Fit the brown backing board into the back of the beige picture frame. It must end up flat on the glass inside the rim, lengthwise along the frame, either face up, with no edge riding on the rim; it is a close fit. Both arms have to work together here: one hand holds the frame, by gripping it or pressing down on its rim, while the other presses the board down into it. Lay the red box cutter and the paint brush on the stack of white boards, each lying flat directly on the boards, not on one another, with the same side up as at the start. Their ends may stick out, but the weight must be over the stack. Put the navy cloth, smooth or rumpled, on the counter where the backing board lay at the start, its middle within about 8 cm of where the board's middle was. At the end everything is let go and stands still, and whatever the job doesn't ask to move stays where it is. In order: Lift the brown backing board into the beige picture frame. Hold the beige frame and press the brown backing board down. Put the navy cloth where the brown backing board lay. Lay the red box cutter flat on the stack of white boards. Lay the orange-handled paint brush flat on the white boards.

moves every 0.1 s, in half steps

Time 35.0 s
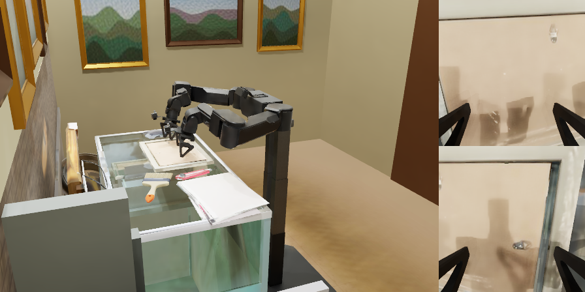C520 R436664737481594471458519589100e448614822 L455664690465593510477481595100e517613631

R497506507 L499506487
R497502503 L500506489
R497502503 L502506490
L503506493
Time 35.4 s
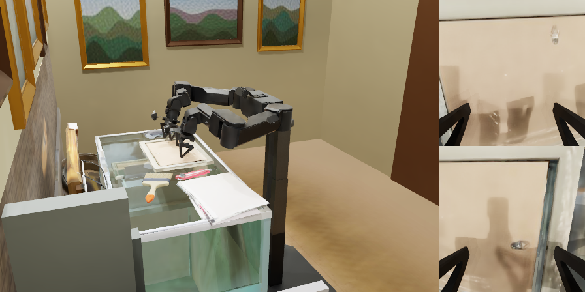C520 R436665738481594471458519589100e448614822 L455664690466593510476481595100e517613631

L501502496
hold
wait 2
R501508498 L498508499
R501518496 L500516500
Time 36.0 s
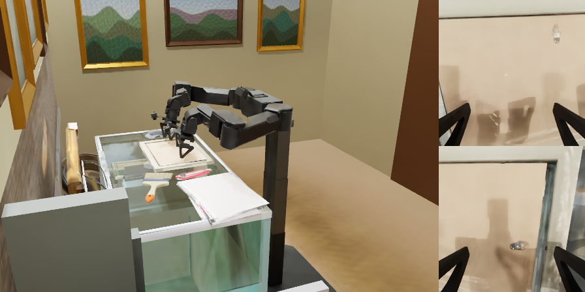C520 R435665738480594471458518589100e448614823 L455665690466594510476481595100e516614631

R505526498 L502520501
R509530499 L502516501
R509520499 L504514501
R511518500 L507518503
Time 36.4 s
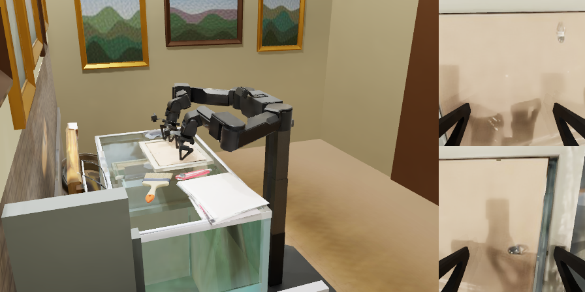C520 R435668738479593471459518589099e447616822 L454667690465593510475481595100e516616631

R511518500 L510520508
R511518500 L510520512
R511518500 L511520515
R511518500 L513520516
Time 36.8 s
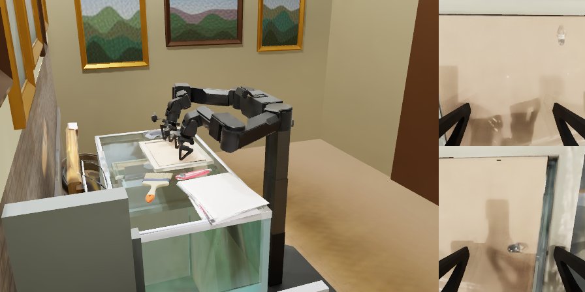C520 R435668738479593471459518589099e447616822 L453667689463593509473480594099e516617631

R511518500 L511518521
R511518500 L512518526500504496500
R511518500 L513518528500506496500
R511518500 L513518533500508496500
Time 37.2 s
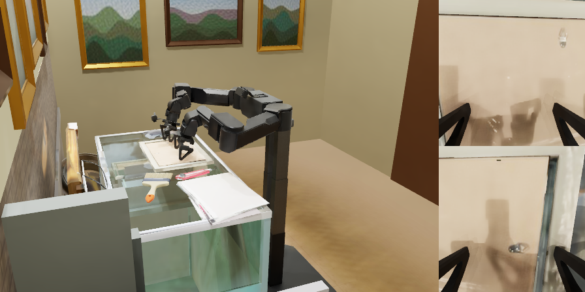C520 R435668738479593471459518589099e447616822 L453667689463592507471481594099e515617631

R511518500 L513518533500508494500
R511518500 L514518535500508494500
R511518500 L515522529500508494500
R511518500 L511520521501508498500
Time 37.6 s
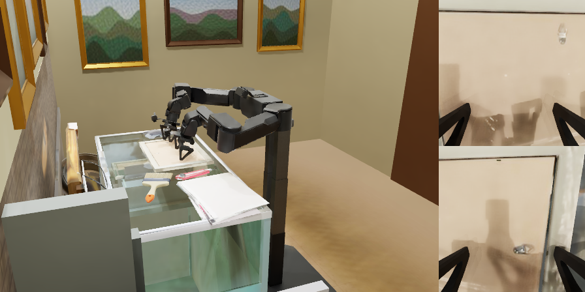C520 R435668738479593471459518589099e447616822 L453668692464593508472481594099e513618633

R511518500 L511518515501506498500
R511518500 L513518516500506496500
R511518500 L514518514500506496500
R511518500 L514516514500506496500
R511518500 L514518514500506496500
R511518500 L514518514500506496500
R511518500 L514518514500506494500
R511518500 L514518514500506496500
R511518500 L514518514500504496500
R511518500 L514518514500504496500
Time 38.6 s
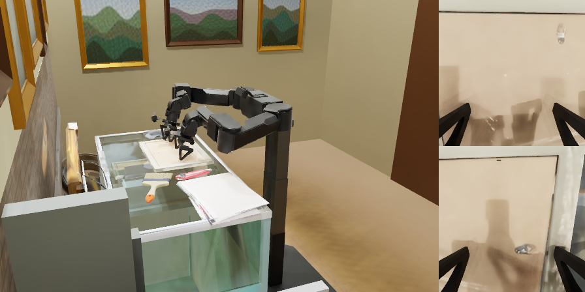C520 R435668738479593471459518589099e447616822 L453668692463592508472481594099e513619633

R511518500 L513516516500506496500
R506502502 L505500508500506494500
R501488503 L497482501500506494500
R496462505 L502456484498500495460
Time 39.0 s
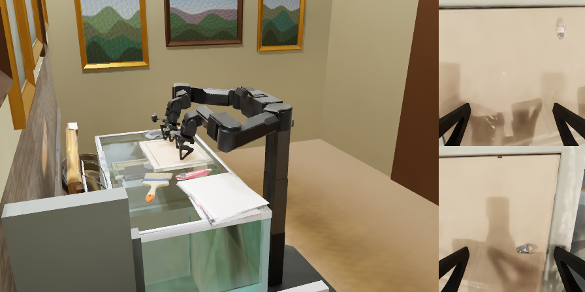C520 R436667738481594472458518589099e448615823 L455668693467594510474481595092e514617633

R495440509 L506434466496494499460
R481444521504498506460 L511446449496492500472
R478472535511496506460 L520482424493486495492
R477492543515498506460 L525504422495484492500
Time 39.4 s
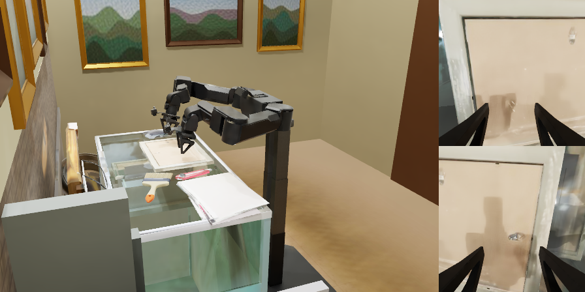C520 R435660743481595476454513588057e450607826 L458662684471595506468485594055e520609630

R478496547516496504472 L524504430495486492500e544494474
R477496551515496506488 L523496427494486493500
R473498554513498505500 L524502430496486494500
R478500552516496504500 L525502428496486494500
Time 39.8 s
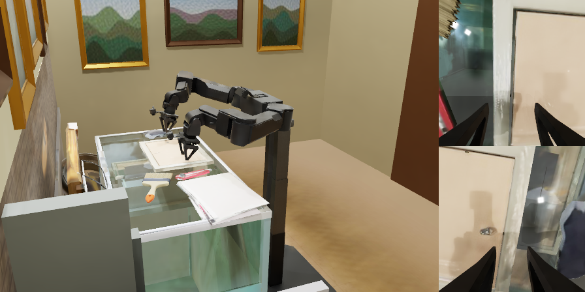C520 R431661753479597486449502586036e454601831 L463664671477597501460490591055e527609625

R476500553515496506500 L524498426496486494500
R477498549513496505500 L523498427494486493500
R478500547513498505500 L520498431493486495500
R480496537511498504500 L517498442495488496500
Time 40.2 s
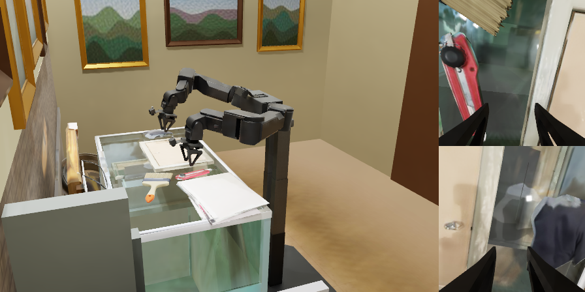C520 R428662762477597494445492583036e457598835 L467666660483598497453494588055e534607623

R484496530507498503500 L515496448496490499500
R484494526505500504500 L511494455496492499500
R489494519504500501500 L508490467496492499500
R489494513504500501500e509474499 L504490474496494500500
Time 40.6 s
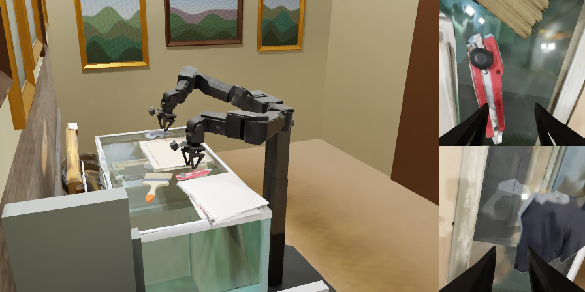C520 R427663767477597499443488581036e458597838 L470668653486599495448497586055e538606621

R487492512503500503500e510472497 L503490475
R489490511505500504500 L505492474497494501500
R491494507 L505490474497494501500
R491496507503500503500 L504490478497496501500e513478500
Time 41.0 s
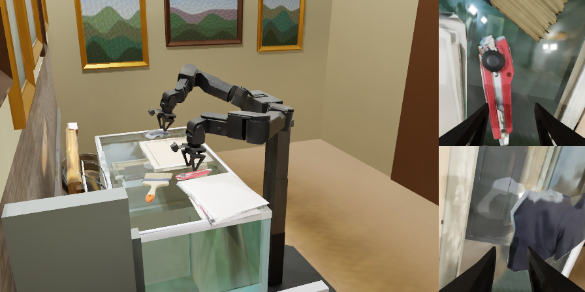C520 R426663769476597501443485580036e460594838 L471668650488599494447499585055e539605621

R490492509 L505490476e515478501
R492492510501500503500 L505488476497496501500
R493492506 L502490484
R495492502 L500490489
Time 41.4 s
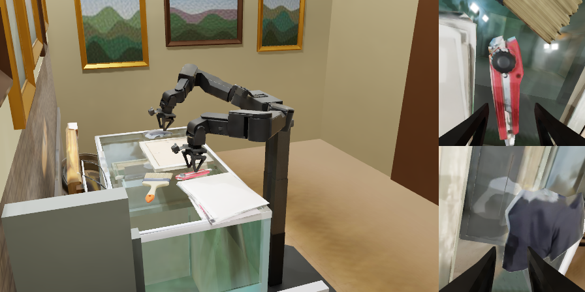C520 R425663771475597502442483580036e460594838 L472668647489599493445499584055e541603621

R496492500 L498488493
R494492500 L498488493
R494492500 L498488493
R496494500 L500492494
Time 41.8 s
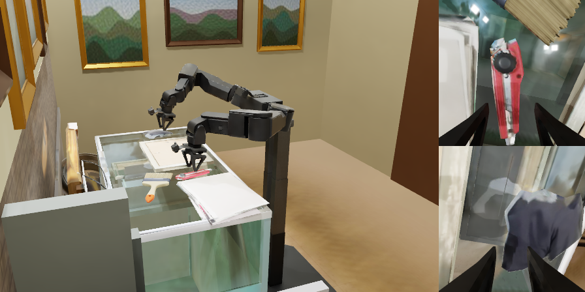C520 R425663771474597502442483580036e460594838 L472667647488599493445499584055e541603621

R498496499 L500496496
hold
hold
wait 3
R499514497 L502512501500498500500
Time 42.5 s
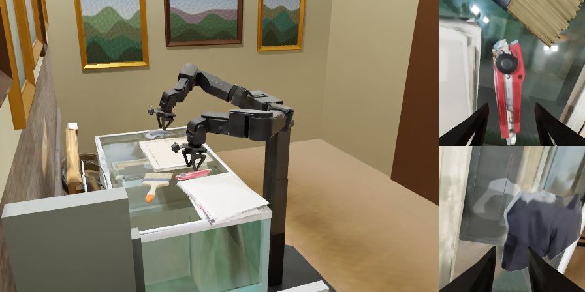C520 R425662771474597502443483580036e460594838 L472667646488599493445499584055e542603621

R497528497 L504524501
R499542497 L509534505501498498500
R503554499 L512544509
R504548500504498495500 L509536510
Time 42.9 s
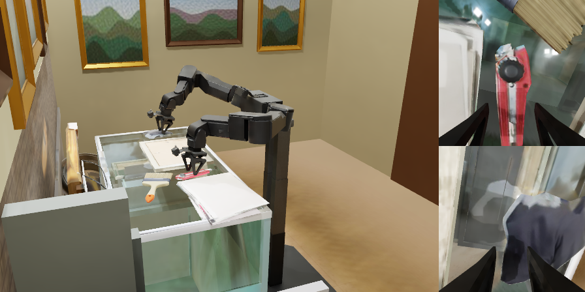C520 R423668771473596502444483581036e459596838 L472672645486599490443500582055e541605620

R505536498 L507528509
R504530495 L507524509
R506532496 L507526509
R506526496e489522496 L507520509
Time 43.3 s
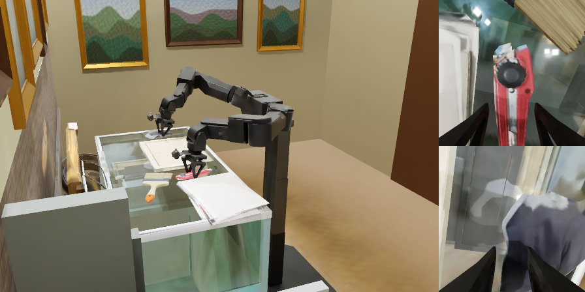C520 R423671771473596502443482580036e458598837 L471674645486599490443500582055e540608620

R508520496e491518496 L507514509
R509512493500500496464 L507514509503500497460
R505504491499500497464 L507514509503500497460
R505504491499498497474 L507512509502502494460
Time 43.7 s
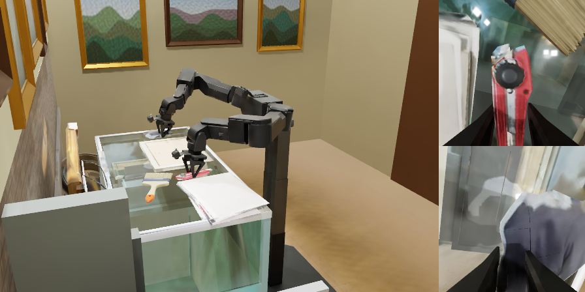C520 R423673772473596503444482581028e457600837 L471674645485598491442499581038e541608620

R505504491499498497474 L508512507502502494463
R505506493499498497474 L506510507501502496463
R504504495 L506510507501502496463
R504490495 L506498507
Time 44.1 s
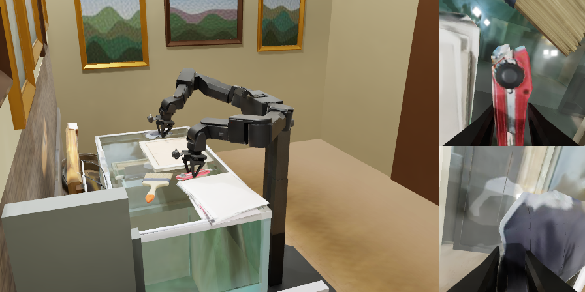C520 R423673771474597503443483581028e457600837 L471674645486599491442499582038e541608620

R503474497 L506484507
R501450496 L504458506
R495428496 L501436503
R489414494497500507490 L490418503498502506490
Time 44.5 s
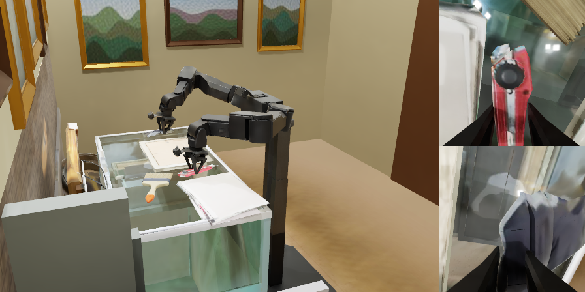C520 R425666771477597504442483580027e459597838 L474668645490599493442500582038e542604620

R491416496497500507490 L489416502497502507490
R493446497498500506490 L491446501496500505490
R493472497496500505490 L491472501
R496488499 L493488502
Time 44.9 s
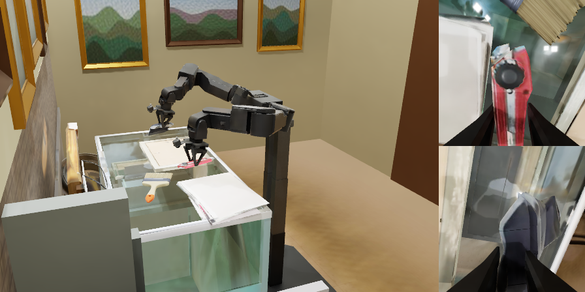C520 R424659771476597503442483580027e461593839 L474661645489599493442499582038e544599621

R496488499e504488500 L493488502
R496490500 L492488504
R493486502 L492488504
R495494502 L494490504
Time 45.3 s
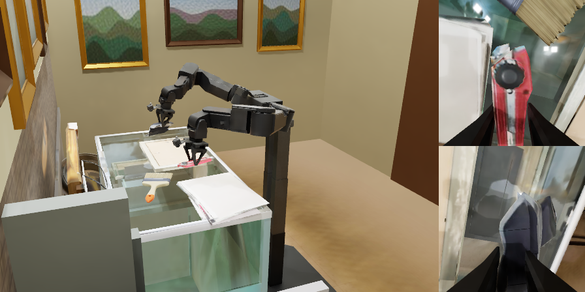C520 R424657770475597502442484580027e461592839 L473661645488599492442499582038e544599621

R497498503 L497492503
L497496501
hold
hold
